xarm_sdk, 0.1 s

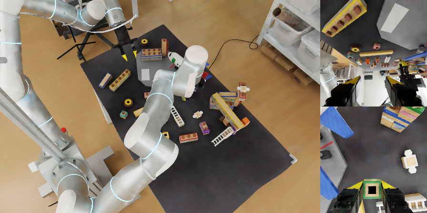R 717 -69 74, 0 6 -100, -29 -96 -6, 31. L 571 249 192, -15 -87 -47, 98 -20 6, 45. Camera 181 -611 1260, 28 41 -87, 83 -56 0
right.set_servo_cartesian([717.5, -69.4, 74.0, -176.5, 1.2, -16.6])
right.set_gripper_position(309)
left.set_servo_cartesian([570.5, 248.5, 192.0, 172.5, 61.8, 71.8])
left.set_gripper_position(453)

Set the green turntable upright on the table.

right.set_servo_cartesian([707.2, -66.3, 90.6, -170.5, 3.9, -21.5])
right.set_gripper_position(1)
left.set_servo_cartesian([573.4, 206.0, 190.7, 134.6, 59.4, 32.5])
left.set_gripper_position(462)
